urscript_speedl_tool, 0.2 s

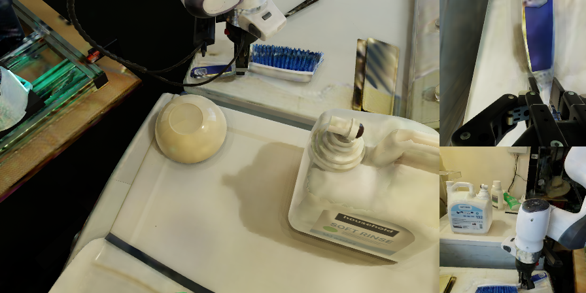R 48 693 572, 0 100 0, 3 0 100, 19. Camera 715, 0 89 45, 100 0 0

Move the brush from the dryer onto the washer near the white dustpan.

speedl(in_tool([-0.001, 0.002, 0.001, 0.00, -0.01, 0.01]), a=5)
rq_move(253)
